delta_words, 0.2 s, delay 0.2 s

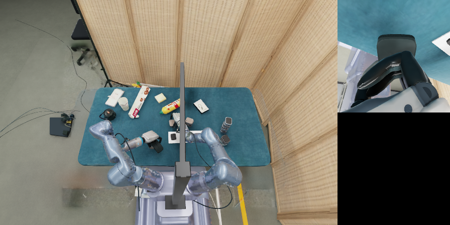R 17 1247 672, -65 75 -10, -15 0 99, 69, tips -26 87 121, -39 145 132, -35 80 77, -48 80 63, -63 77 56. L -100 1185 460, 38 81 -45, 76 0 66, 46, tips 14 95 112, 33 136 133, 34 76 83, 44 79 65, 61 78 58. Camera 1266, -1 85 53, 100 1 0

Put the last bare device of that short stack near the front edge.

R down 4 close 31t501504496i500494500 L right 0 tipaway 0 close 17t500500500i500499500
